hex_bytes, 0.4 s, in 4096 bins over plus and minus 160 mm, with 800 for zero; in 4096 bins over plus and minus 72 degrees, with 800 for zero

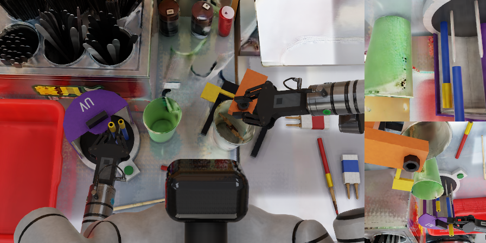R 114 877 332, -84 53 12, -14 0 -99, 25. L -155 1039 337, 10 18 98, -100 0 10, 11. Camera 1220, 0 95 33, 100 0 0

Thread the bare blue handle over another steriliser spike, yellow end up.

80080080080080080099985280280E800800800FFF
